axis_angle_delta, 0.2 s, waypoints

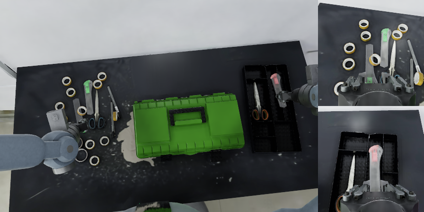R 433 -507 68, 32 -1 -95, -3 -100 0, 24. L 414 247 68, 47 6 -88, 15 -99 1, 38. Camera 145 -18 1014, 30 -3 -95, -11 -99 0

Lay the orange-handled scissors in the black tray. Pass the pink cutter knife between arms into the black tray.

right position: 0.0 0.0 0.0; gripper: 0.0
left position: -1.1 0.8 -0.1; rotation: 0.23 0.36 0.91 1.7; gripper: 3.8
